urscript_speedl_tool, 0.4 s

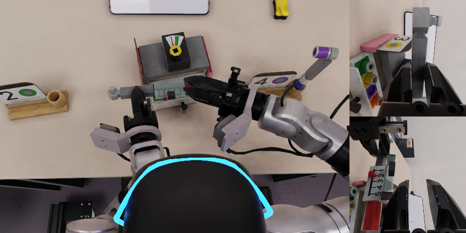R 27 447 197, -93 12 35, 0 -94 33, 18. L -80 522 211, -21 32 92, -1 -95 33, 14. Camera 671, 0 95 30, 100 0 0

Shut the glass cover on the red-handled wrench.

speedl(in_tool([0.006, -0.007, 0.058, -0.01, 0.00, 0.00]), a=5) # right
rq_move(201) # right
speedl(in_tool([0.000, 0.000, 0.000, 0.00, 0.00, 0.00]), a=5) # left
rq_move(255) # left
